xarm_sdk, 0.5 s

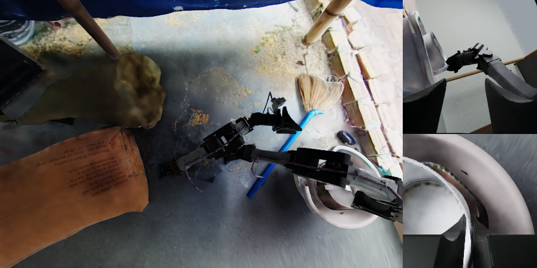R -318 -567 222, -73 -31 -61, -52 83 20, 6. L 66 -387 240, -35 -87 36, 16 32 93, 56. Camera 65 80 784, 12 -8 -99, -21 -98 6
right.set_servo_cartesian([-317.8, -567.5, 221.9, 161.6, -50.0, -133.3])
right.set_gripper_position(61)
left.set_servo_cartesian([65.8, -386.7, 240.4, 69.2, 1.5, -22.6])
left.set_gripper_position(544)

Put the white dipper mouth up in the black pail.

right.set_servo_cartesian([-312.5, -561.6, 156.8, 162.0, -49.7, -133.5])
right.set_gripper_position(0)
left.set_gripper_position(543)
